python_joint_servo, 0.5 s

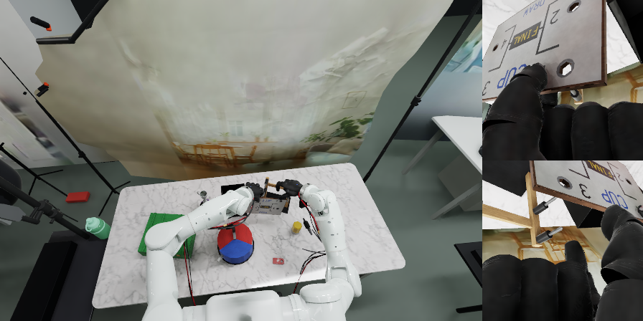R joints -69 -55 90 -101 -28 -2 57, 512 -226 288, -1 77 -64, -98 10 14, 36, tips 0 -113 202, 0 -163 201, -9 -122 125, 3 -126 100, 12 -120 79. L joints 12 -75 -4 -84 9 30 -30, 511 -133 260, -19 -47 -86, 98 -11 -15, 3, tips -9 138 211, -10 144 191, -22 124 120, -8 125 110, 5 126 101. Camera -46 -7 1296, 62 -4 -78, -10 -99 -3
right.servo_j([-1.212, -0.958, 1.565, -1.762, -0.490, -0.039, 0.997])
right.gripper.move(0.036)
right.move_thumb(0.000, -0.113, 0.202)
right.move_index(0.000, -0.163, 0.201)
right.move_middle(-0.009, -0.122, 0.125)
right.move_ring(0.003, -0.126, 0.100)
right.move_little(0.012, -0.120, 0.079)
left.servo_j([0.206, -1.308, -0.065, -1.461, 0.165, 0.517, -0.526])
left.gripper.move(0.003)
left.move_thumb(-0.009, 0.138, 0.211)
left.move_index(-0.010, 0.144, 0.191)
left.move_middle(-0.022, 0.124, 0.120)
left.move_ring(-0.008, 0.125, 0.110)
left.move_little(0.005, 0.126, 0.101)

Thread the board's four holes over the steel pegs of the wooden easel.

right.servo_j([-1.225, -0.974, 1.547, -1.765, -0.511, -0.034, 0.975])
right.gripper.move(0.035)
left.servo_j([0.202, -1.309, -0.063, -1.458, 0.165, 0.518, -0.526])
left.gripper.move(0.000)
